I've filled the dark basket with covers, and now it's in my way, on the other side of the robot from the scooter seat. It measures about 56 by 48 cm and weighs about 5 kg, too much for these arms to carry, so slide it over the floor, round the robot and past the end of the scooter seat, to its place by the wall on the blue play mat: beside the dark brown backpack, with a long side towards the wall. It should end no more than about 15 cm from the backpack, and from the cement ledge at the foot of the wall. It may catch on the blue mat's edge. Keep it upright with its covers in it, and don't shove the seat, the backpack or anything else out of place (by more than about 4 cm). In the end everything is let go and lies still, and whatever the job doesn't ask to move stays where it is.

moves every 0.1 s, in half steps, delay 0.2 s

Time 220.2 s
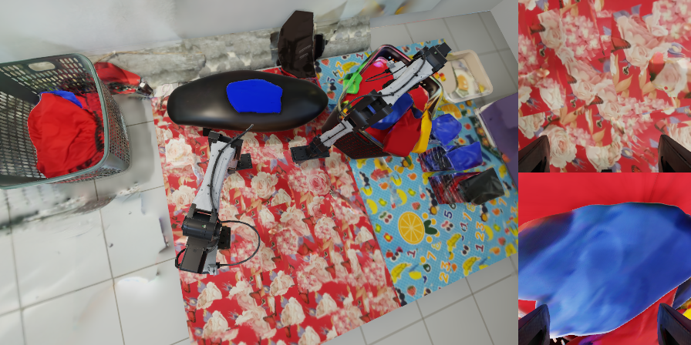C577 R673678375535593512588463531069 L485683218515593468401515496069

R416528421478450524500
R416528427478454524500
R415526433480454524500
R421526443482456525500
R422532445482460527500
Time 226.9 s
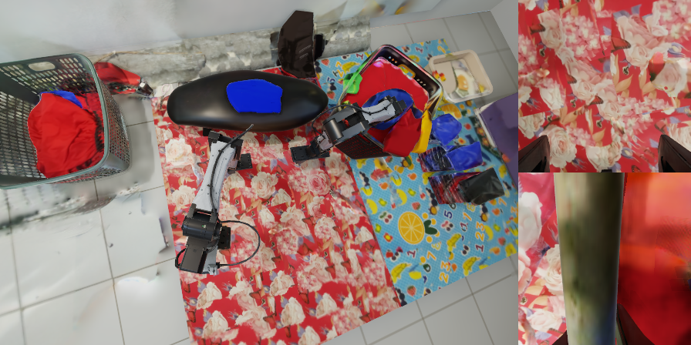C577 R649715348506599513564486575015 L485683218515593468401515496069

R509440504497496493490
R507442504497496493490
R505444503497496493490
R505444503497496493490
R505446503497496493490
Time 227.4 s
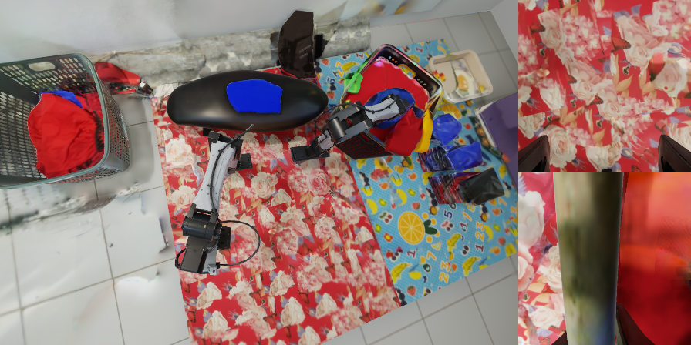C577 R650714349505599512564488576015 L485683218515593468401515496069

R505446503497496493490
R503448503499496494490
R502452500500496492490
R500458498499496494490
R499462498499496494490
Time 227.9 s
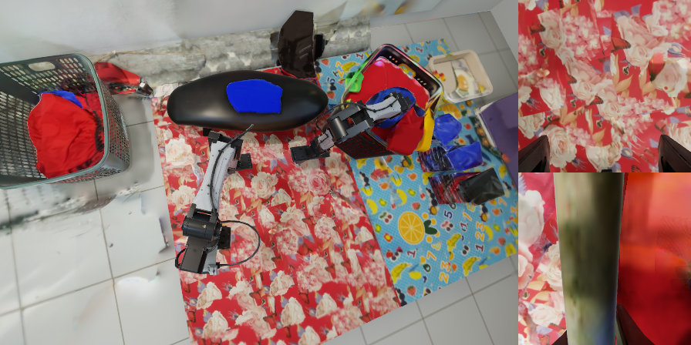C577 R651712349505599512564488576015 L485683218515593468401515496069

R499462498499496494490
R499462498499496494490
R499462498499496494490
R497462497499496494490
R499462498499496494490
R499462498499496494490
R499462498499496494490
R499462498499496494490
R499462498499496494490
R504464501499496494490
R513464505499494496490
R519464508501494496490
R524468514501494496490
R527474517501494494490
R532480520503492495490
